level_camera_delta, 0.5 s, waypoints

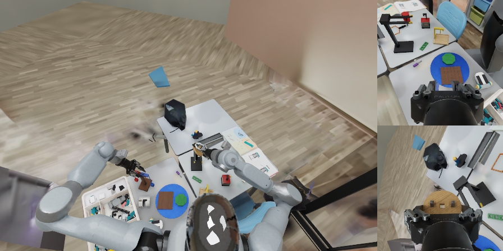R 64 935 578, -46 66 59, 64 71 -29, 92. L -270 1028 452, 57 81 -9, -9 -5 -99, 39. Camera 1292, 1 77 64, 100 -1 0

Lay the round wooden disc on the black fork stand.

R503500502500501500459 L486500507502503505499
